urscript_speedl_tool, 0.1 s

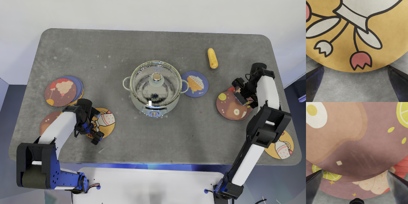R 497 921 424, 13 99 6, -52 2 85, 88. L -271 932 220, -6 99 -10, 85 0 -53, 88. Camera 944, 3 92 39, 100 -3 0

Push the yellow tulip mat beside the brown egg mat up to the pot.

speedl(in_tool([0.154, -0.009, -0.012, 0.02, 0.11, -0.02]), a=5) # right
rq_move(0) # right
speedl(in_tool([0.148, -0.005, -0.013, 0.00, 0.00, 0.00]), a=5) # left
rq_move(0) # left
